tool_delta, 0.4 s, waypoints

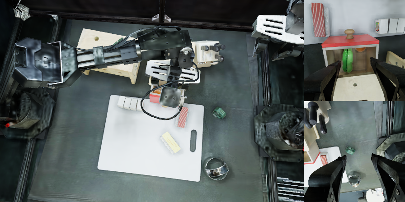R 308 479 253, 0 100 -1, 97 -1 -24, 41. L 53 601 204, -10 98 -16, -98 -8 17, 51. Camera 728, 0 97 25, 100 0 0

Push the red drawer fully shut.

R500500500500500500501 L501500493502499499499
